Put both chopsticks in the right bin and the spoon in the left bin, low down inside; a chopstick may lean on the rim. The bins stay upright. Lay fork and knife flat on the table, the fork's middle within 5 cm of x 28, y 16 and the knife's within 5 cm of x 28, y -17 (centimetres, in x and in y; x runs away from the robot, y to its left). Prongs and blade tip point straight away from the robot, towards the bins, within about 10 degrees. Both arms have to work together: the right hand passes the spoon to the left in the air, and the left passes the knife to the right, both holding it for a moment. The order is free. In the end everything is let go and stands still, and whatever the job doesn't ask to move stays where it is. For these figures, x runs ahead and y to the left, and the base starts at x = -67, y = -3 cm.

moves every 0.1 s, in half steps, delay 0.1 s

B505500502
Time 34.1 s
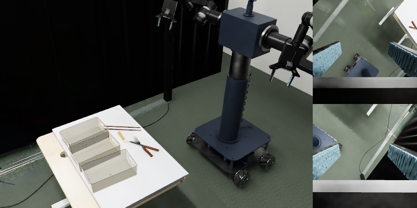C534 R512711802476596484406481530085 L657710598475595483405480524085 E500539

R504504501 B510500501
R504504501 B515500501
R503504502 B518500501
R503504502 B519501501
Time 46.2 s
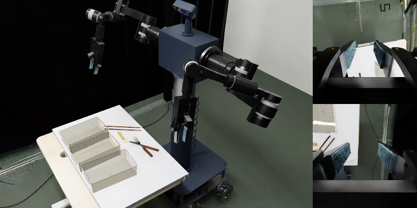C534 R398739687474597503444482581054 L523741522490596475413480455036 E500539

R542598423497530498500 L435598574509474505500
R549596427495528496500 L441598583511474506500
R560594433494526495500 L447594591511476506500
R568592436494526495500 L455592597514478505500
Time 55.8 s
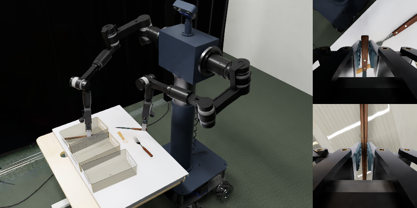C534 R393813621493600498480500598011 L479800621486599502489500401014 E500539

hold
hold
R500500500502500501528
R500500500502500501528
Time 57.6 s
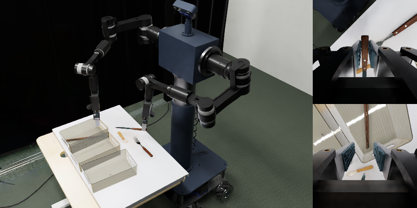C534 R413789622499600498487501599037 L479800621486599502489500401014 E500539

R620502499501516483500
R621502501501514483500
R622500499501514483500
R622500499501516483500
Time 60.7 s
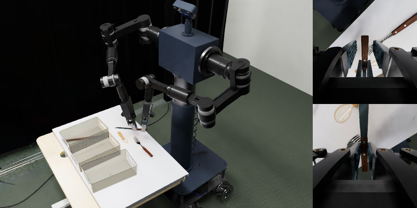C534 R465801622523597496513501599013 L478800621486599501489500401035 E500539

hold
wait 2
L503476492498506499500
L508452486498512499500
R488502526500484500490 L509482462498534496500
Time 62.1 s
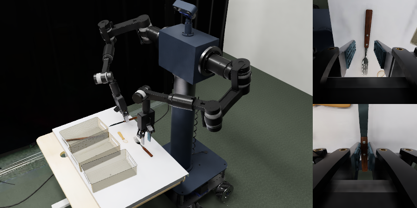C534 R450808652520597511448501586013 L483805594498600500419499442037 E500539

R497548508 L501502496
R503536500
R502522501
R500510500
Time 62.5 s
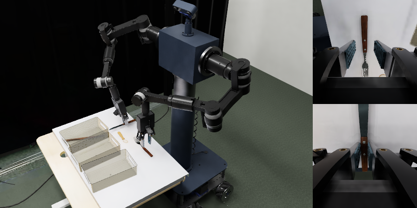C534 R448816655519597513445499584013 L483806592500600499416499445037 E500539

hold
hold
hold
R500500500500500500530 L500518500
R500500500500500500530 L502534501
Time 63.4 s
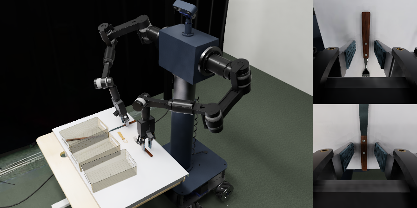C534 R448817655519597513445499584040 L484816592500600499417500444037 E500539

L500510500
hold
hold
hold
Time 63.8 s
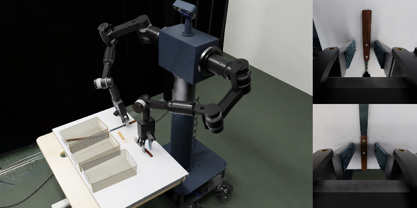C534 R448817655519597513445499584040 L484818592500600499417500444037 E500539

L500500500500498500463
L500500500500498500463
L500500500500500500476
L500500500500500500487
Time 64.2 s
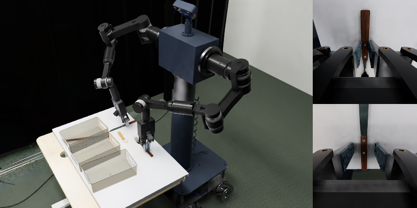C534 R448817655519597513445500584040 L484818592500600499417500444014 E500539

L500500500500500500487
L500500500500500500487
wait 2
R500480500 L500478500
R500460500 L500458500
R497448490497486500500 L505458496500480500490
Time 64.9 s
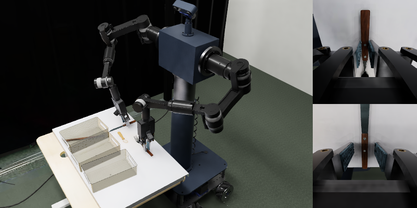C534 R449814655519597513445500584040 L484815593500600499417500444014 E500539

R496440479494474501500 L511464493500460500490
R497462465492460501500 L515478491500450500490
R496488456490446503500 L516492489500442500490
R497498455490444503500 L516498489500442500490
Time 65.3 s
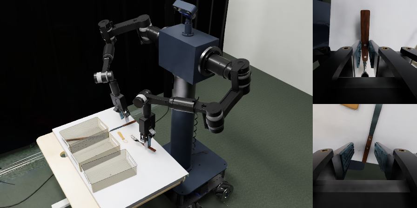C534 R448805649515598513426503567040 L486809591500600499440499420014 E500539

R499500456490444503500 L516500489500442500490
R497502455490446503500 L516500489500442500490
R497502452490446503500 L517500491500442500490
R498502453490444503500 L517500491500442500490
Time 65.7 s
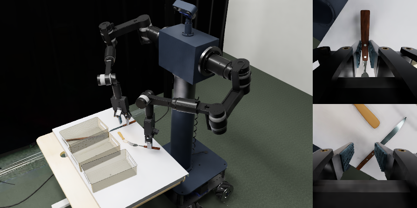C534 R447806640508599511404505528040 L489809589500600499483499401014 E500539

R498502453490444503500 L516500489500442500490
R497502455490446503500 L516502489500440500490
R497502455490446503500 L517504491500440500490
R498502458490450503500 L516514489500446500490
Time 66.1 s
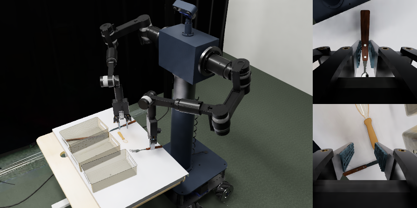C534 R446806630503600506401504483040 L492809587500600499530499405014 E500539

R499500462490456503500 L515524491500448500490
R499500472493466502500 L509534495500472500490
R498500480494476501500 L503538500
R499500489497488500500 L502528501
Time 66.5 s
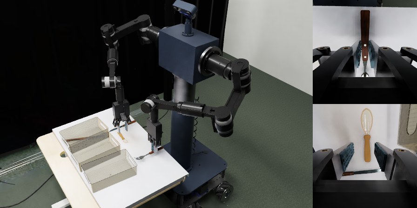C534 R446807623500600500411500454040 L495814586500600499556499417014 E500539

L502516501
L500508500
hold
hold
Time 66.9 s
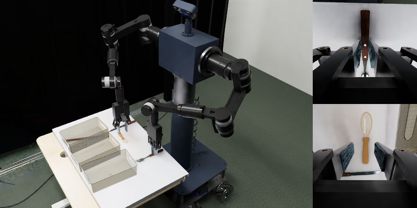C534 R446807622500600500413500451040 L495817585500600499556499417014 E500539

hold
R500514497 L502500501500500500533
R498526496500502500500 L500500500500500500533
R498534496 L500500500500500500529
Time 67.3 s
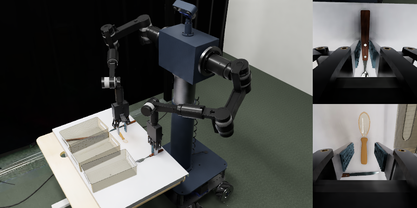C534 R445808621499600499413499451040 L495817585500600499556499417027 E500539

R500536497501502498500 L500498500500500500510
R501530498
R501526498
R501520498
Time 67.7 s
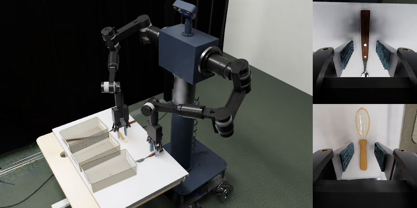C534 R445815621500600500412500452040 L495817585500600499556499417045 E500539

R502516501
R502508501
hold
hold
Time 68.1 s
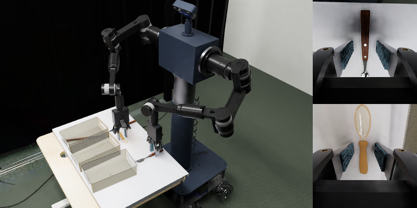C534 R445817621500600500412500452040 L495817585500600499556499417045 E500539

hold
R500500500500500500460
R500500500500500500460
R500500500500500500473
R500500500499500502488
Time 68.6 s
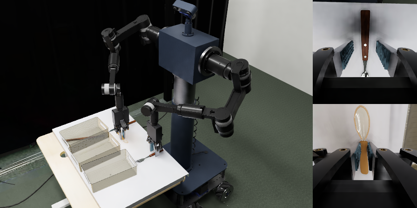C534 R445817620500600500412500453011 L495817585500600499556499417045 E500539

R502498501500500500490
R500498500500500500492
R502498501
hold
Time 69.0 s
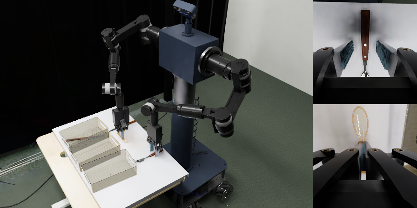C534 R445817620499600499412499452000 L495817585500600499556499417045 E500539

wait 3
R502480501
R505462504
R510442500500512500500
R514430498500524500500
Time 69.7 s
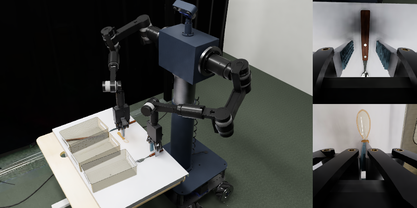C534 R447811621500600500411500454000 L495817585500600499556499417045 E500539

R516442492500540500500 L500474500
R517458488500554500500 L500446500
R515470487500554500500 L494422508500500503500
R517478485500554500500 L489406514498500506500
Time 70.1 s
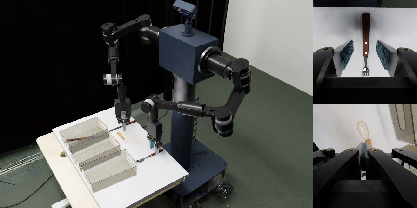C534 R450800619500600500401500488000 L495810586500600500556500417045 E500539

R517482485500554500500 L471420541491500511500
R517484485500554500500 L455440564487500517500
R518486484500554500500 L449458579486502522500
R518486484500554500500 L446468582486504522500
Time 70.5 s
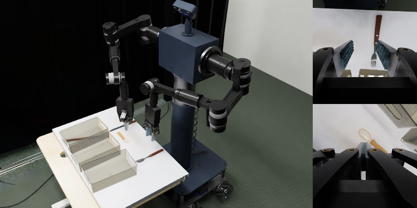C534 R454797616500600499405500532000 L488795596490599493558500418045 E500539

R517486485500554500500 L445470584486504522500
R517486485500554500500 L444470585484502523500
R515486487500550500500 L455476574488502519500
R514488488500544500500 L466480560491502515500
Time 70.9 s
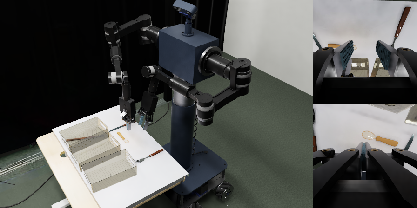C534 R457794613500600499427501569000 L476788614474595482556500417045 E500539

R510490490499532502500 L482490529494500508500
R506492492500522500500 L497496508
R501496496500512500500
hold
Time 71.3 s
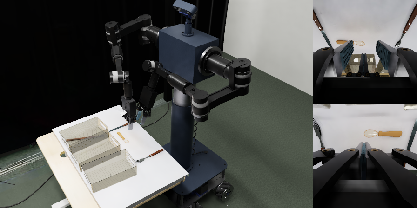C534 R459792611500600499445501584000 L472786619468593479556500417045 E500539

hold
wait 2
R495506504500488500540 L510500503
R488512509500478500540 L519500505
R479518514500466500535 L529500505
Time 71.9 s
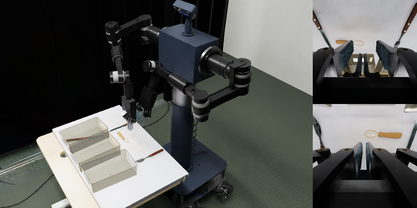C534 R459792611500600499440501580017 L474786619469592479556500417045 E500539

R472524516500454500515 L537500508
R470526519500448500500 L532500507
R470526519500442500500 L525502504
R475524516502440501500 L513500503
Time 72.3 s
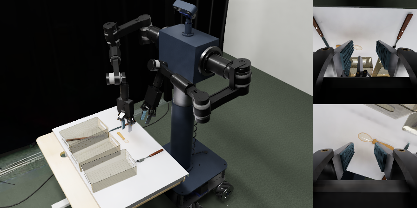C534 R453797615500600499414500551040 L481786621469593479556500417045 E500539

R482522514502440501500
R485520513500440500500
R486518512500442500500
R487518510500442500500
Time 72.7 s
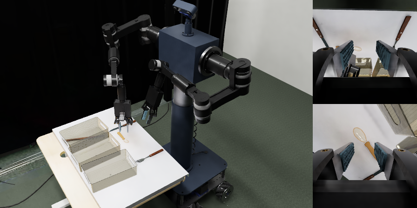C534 R448802618499600499400499504040 L482786621469593479556500417045 E500539

R490516510500440500500
R491514508500446500500
R494512508500452500500
R495510506500464500500
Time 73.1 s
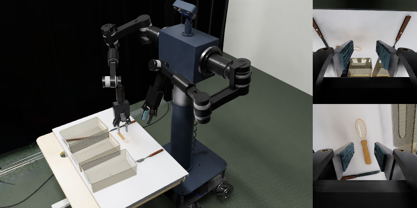C534 R446805620499600499408499460040 L482786621469593479556500417045 E500539

R496508505500474500500
R498504503500486500500
hold
hold
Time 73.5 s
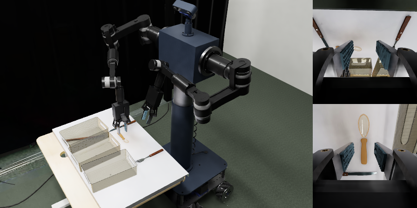C534 R446806620499600500416499446040 L482786621469593479556500417045 E500539

hold
R501516498
R503534500
R502542501500502500500
R503546500
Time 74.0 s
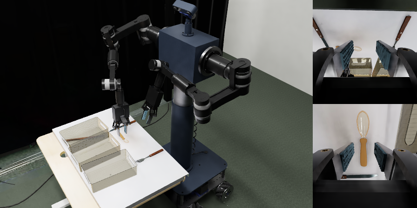C534 R445811621499600499416499446040 L482786621469593479556500417045 E500539

R503534500
R502522501
R500510500
hold
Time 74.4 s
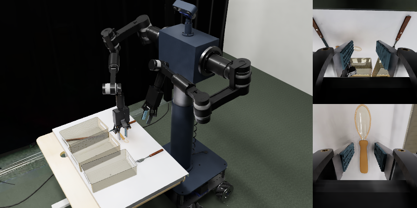C534 R445817621499600500415499447040 L482786621469593479556500417045 E500539

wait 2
R500502500
R500504500
hold
R500504500
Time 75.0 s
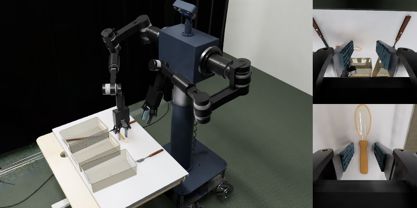C534 R445818621499600500415499447040 L482786621469593479556500417045 E500539

R500504500
R500504500
R500504500
R500504500
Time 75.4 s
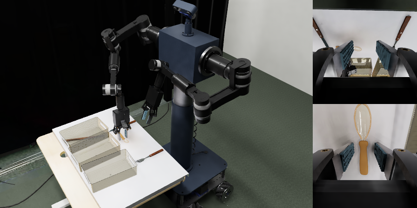C534 R445818621499600500415499447040 L482786621469593479556500417045 E500539

R500504500
R500504500
R500500500
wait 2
R500500500
R499498502
R500496500
hold
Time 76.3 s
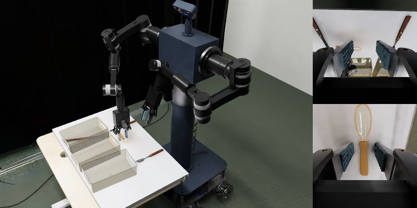C534 R446819621499600499415499447040 L482786621469593479556500417045 E500539

R498494499
R499492502
R499496502
hold
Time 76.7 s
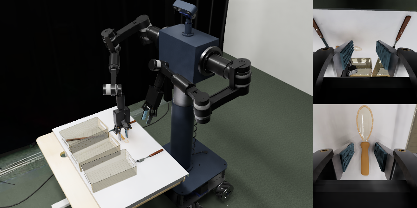C534 R446818621499600499416499446040 L482786621469593479556500417045 E500539

hold
hold
R500498500500500500460
R500498500500500500460
R500500500500500500472
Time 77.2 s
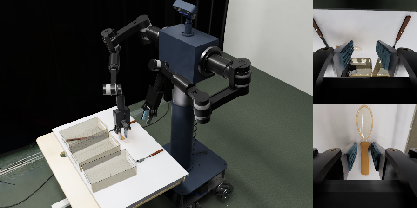C534 R446818621499600499416499446022 L482786621469593479556500417045 E500539

R500500500500500500484
R500500500500500500484
R500500500500500500484
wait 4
R503480502
R505462504
R510442500500514500490
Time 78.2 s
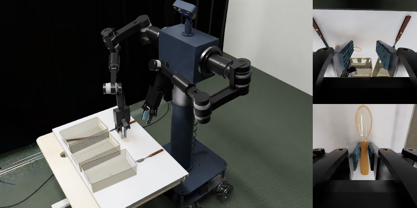C534 R447815621500600499416499446017 L482786621469593479556500417045 E500539

R514430498500528500490
R516442492500542500490
R517460488500554500490
R517472485499556502490
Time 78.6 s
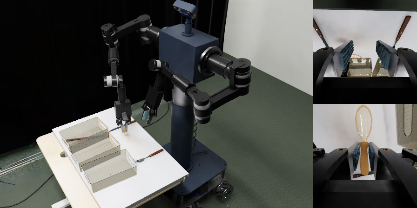C534 R449803620500600500404500472017 L482786621469593479556500417045 E500539

R518478484499556502490
R518482484500556500490
R515484484500556500490
R517484485500556500490
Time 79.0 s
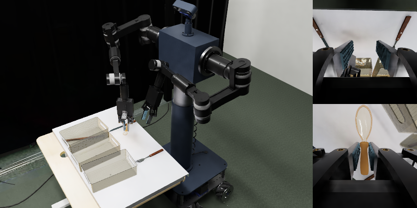C534 R453798617499600499402499518017 L482786621469593479556500417045 E500539

R518486484500556500490
R518486484500556500490
R518486484500556500490
R514488485500550500490 L488500499
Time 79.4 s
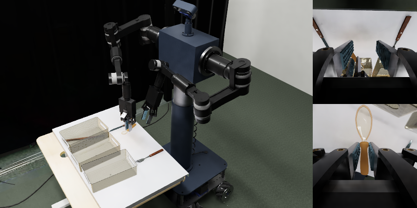C534 R457795614499600500420500560017 L482786621469593479556500417045 E500539

R513488487500546500490 L478502496
R510490490500534500490 L469502494
R509492492500524500490 L463500492
R505496496500512500490 L468500493
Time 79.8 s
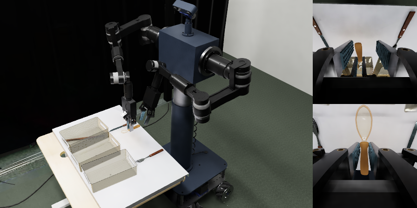C534 R459793611499600500443500582017 L477786619469593478557500418045 E500539

L475500496
L488500499
hold
hold
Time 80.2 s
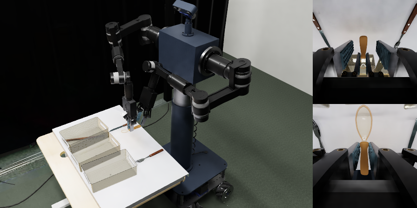C534 R460793611499600500445500584017 L473786619469593478557500418045 E500539

hold
L494512501500504500500
L490522500500506500500
L490530497
L488532496500504500500
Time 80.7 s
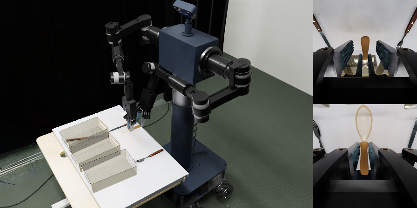C534 R460793611499600500445500584017 L471789619468593479554500416045 E500539

L492524497
L495516496
L497508500
hold
